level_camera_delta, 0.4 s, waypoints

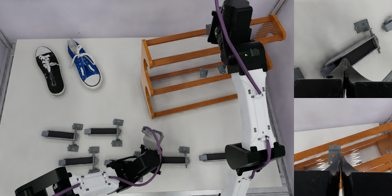R 240 630 532, 7 45 89, 100 1 -9, 2. L 94 970 196, 60 58 55, 80 -42 -43, 0. Camera 1003, 3 91 42, 100 -4 0

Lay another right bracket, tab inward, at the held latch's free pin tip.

R499503491494500499498 L496508498499500504500
